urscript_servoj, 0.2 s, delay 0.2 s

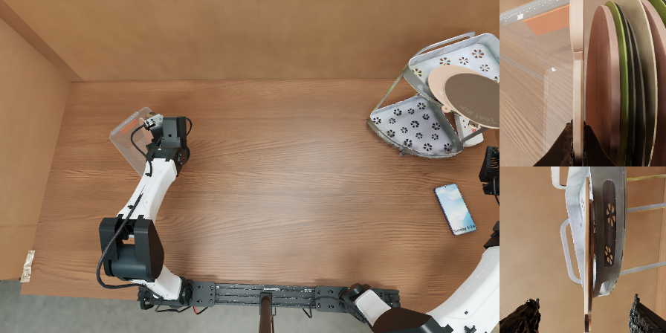R joints -50 83 78 -16 -47 81, 366 -495 373, 97 -3 -24, -23 11 -97, 57. L joints -1 110 76 -26 -39 -23, 457 348 127, 41 62 -67, 60 -73 -31, 4. Camera 152 -10 945, 27 7 -96, 3 -100 -6
servoj([-0.8812, 1.4551, 1.3665, -0.2848, -0.8152, 1.4203]) # right
rq_move(97) # right
servoj([-0.0200, 1.9251, 1.3325, -0.4517, -0.6889, -0.3931]) # left
rq_move(244) # left

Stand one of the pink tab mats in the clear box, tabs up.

rq_move(96) # right
servoj([-0.0212, 1.9297, 1.3435, -0.4668, -0.7051, -0.3964]) # left
rq_move(255) # left
